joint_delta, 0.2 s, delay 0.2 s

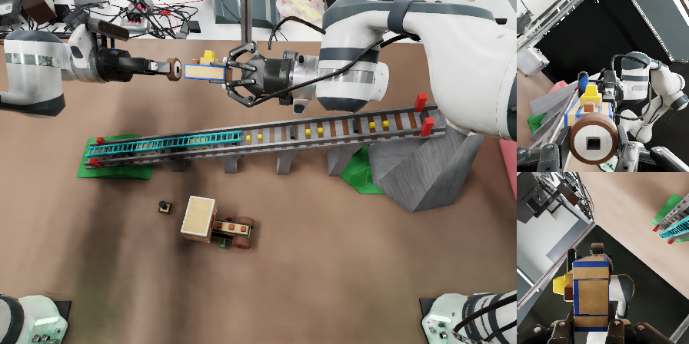R joints 60 19 -19 -111 126 133 1, 497 73 339, 21 97 -15, -74 5 -67, 32. L joints 24 31 -35 -114 -81 97 90, 532 180 315, -16 -98 11, -64 18 74, 52. Camera -1 -5 847, 45 -3 -89, 0 -100 3

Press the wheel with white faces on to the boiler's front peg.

R500496500496500501501469 L495511507510509500503460
